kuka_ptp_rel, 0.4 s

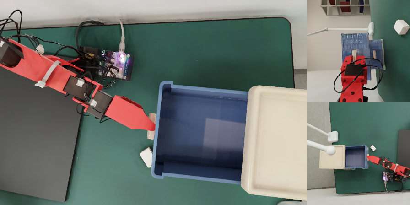R joints -73 -28 49 -16 90, 147 -50 112, 95 -31 -7, -6 5 -100, 8. Camera 167 -31 432, -5 4 -100, 98 17 -5

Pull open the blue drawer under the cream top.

PTP_REL {A1 0.18, A2 -0.22, A3 -0.51, A4 0.52, A5 -0.33}
GRIP(23.5)
